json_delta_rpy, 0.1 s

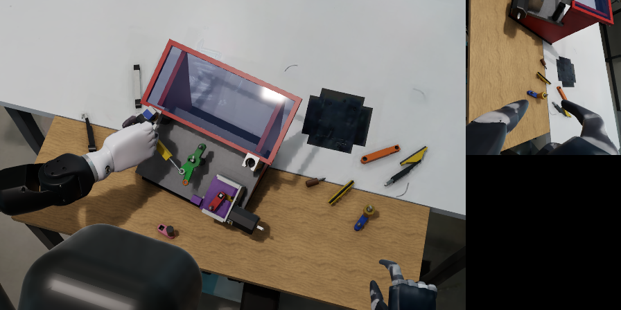R 322 -296 219, 63 49 -60, 71 -4 71, 36, tips 2 87 169, 1 142 182, -12 97 120, -32 101 120, -51 103 119. L 484 217 161, 80 39 -46, 42 -91 -4, 9, tips -13 113 154, -13 151 159, 5 116 106, 20 117 104, 41 119 105. Camera -16 -147 1315, 39 13 -91, 31 -95 0

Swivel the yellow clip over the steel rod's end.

{"right": {"grip": 0.45}, "left": {"position": {"x": 0.3, "y": -0.4, "z": 0.1}, "rotation": {"roll": 1.6, "pitch": -0.2, "yaw": -3.4}, "grip": 0.00}}
